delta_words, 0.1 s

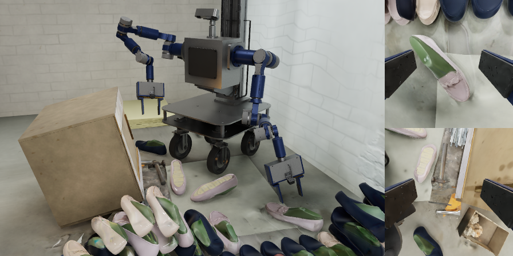R -236 577 1842, 4 90 -44, -92 -14 -37, 86. L 431 790 1290, 27 95 -16, -94 22 -25, 85. Camera 960, 0 34 94, 100 0 0

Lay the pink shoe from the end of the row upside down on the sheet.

R right 0 open 1 L right 53 down 6 near 7 tipnear 3 ccw 14 tipleft 2 open 1
